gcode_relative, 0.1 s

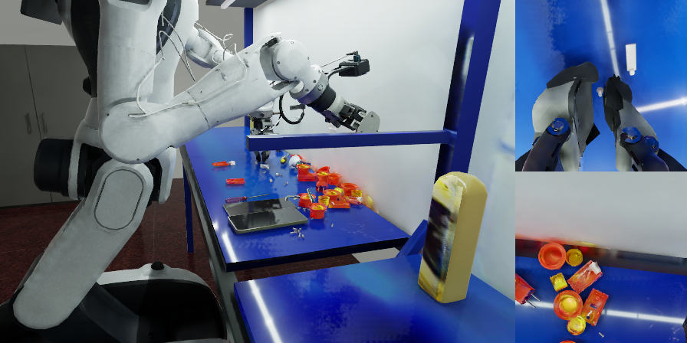R 460 -259 190, 81 8 -59, 12 -99 3, 120. L 362 192 11, 1 0 -100, -98 19 -1, 3. Camera 29 -947 324, 26 92 -29, 96 -27 1

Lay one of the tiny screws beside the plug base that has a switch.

T2 G91 G1 X-1.0 Y0.8 Z9.3 A0.0 B0.0 C0.0 S0.0
